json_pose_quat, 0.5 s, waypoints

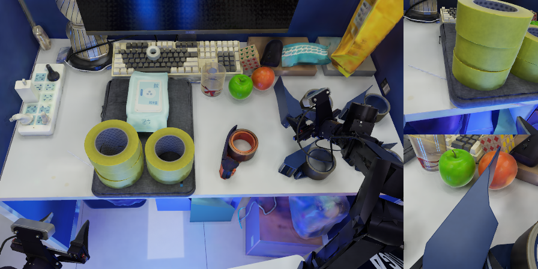R 426 -413 115, 80 37 -47, 40 -91 -4, 41. L 235 209 124, 87 -43 -24, -40 -90 15, 88. Camera -14 -3 858, 49 -15 -86, -20 -98 6
{"right": {"position": [0.426, -0.413, 0.115], "rotation": [0.121, -0.842, -0.167, -0.499], "gripper": 0.041}, "left": {"position": [0.235, 0.209, 0.124], "rotation": [0.185, 0.777, -0.118, 0.590], "gripper": 0.088}}

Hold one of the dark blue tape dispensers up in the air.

{"right": {"position": [0.379, -0.356, 0.156], "rotation": [0.194, -0.786, -0.315, -0.496], "gripper": 0.000}, "left": {"position": [0.240, 0.203, 0.129], "rotation": [0.190, 0.779, -0.144, 0.580]}}
